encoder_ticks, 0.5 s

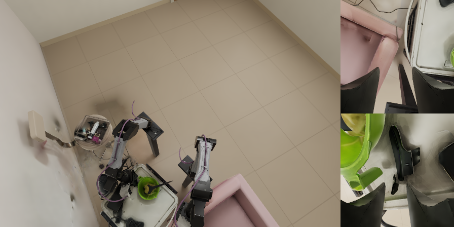R joints 24 120 83 -51 -33 -36, 300 -15 26, -20 50 -84, 83 -38 -42, 31. L joints 35 64 71 -59 16 17, 236 350 245, 64 11 -76, 20 -98 3, 48. Camera 246 259 1342, -30 -30 -91, -71 70 0
2323,3419,2994,1464,1678,1635,31,2445,2781,2857,1378,2227,2243,48

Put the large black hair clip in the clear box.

2324,3419,2994,1463,1678,1636,0,2445,2781,2857,1378,2227,2243,48
